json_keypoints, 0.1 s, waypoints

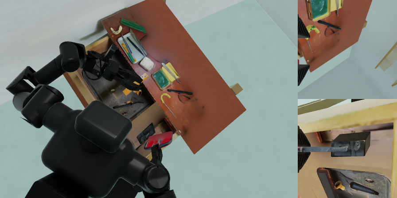R 66 -217 186, 56 30 -77, 29 80 52, 9. L 279 14 319, 11 -95 -30, -66 -30 69, 48. Camera 159 -119 1539, 7 5 -100, 52 -85 0
{"right": {"points": [-1.2, -252.9, 279.1, 61.5, -228.1, 178.9, 69.8, -205.0, 194.0]}, "left": {"points": [265.9, 127.3, 355.6, 256.8, 3.7, 342.7, 301.4, 23.7, 296.1]}}

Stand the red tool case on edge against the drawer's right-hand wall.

{"right": {"points": [19.0, -243.1, 288.8, 64.8, -223.2, 179.2, 70.3, -205.4, 186.5]}, "left": {"points": [265.4, 127.2, 355.3, 256.2, 3.4, 342.6, 301.9, 23.8, 295.7]}}
